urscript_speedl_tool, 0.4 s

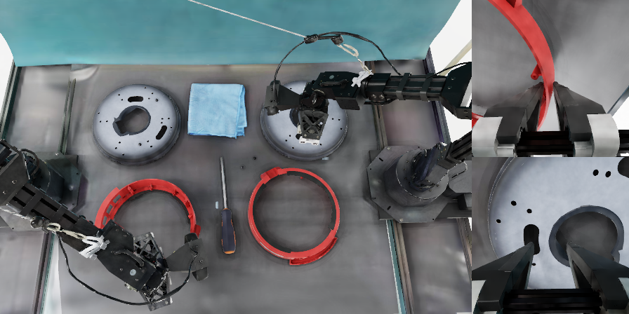R 192 905 418, 0 100 0, 13 0 99, 34. L -174 908 58, -5 99 9, 32 11 -94, 8. Camera 958, 1 94 34, 100 -1 0

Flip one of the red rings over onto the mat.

speedl(in_tool([0.000, 0.000, 0.000, 0.00, 0.00, 0.00]), a=5) # right
rq_move(132) # right
speedl(in_tool([0.002, 0.003, 0.036, 0.05, -0.03, -0.04]), a=5) # left
rq_move(255) # left
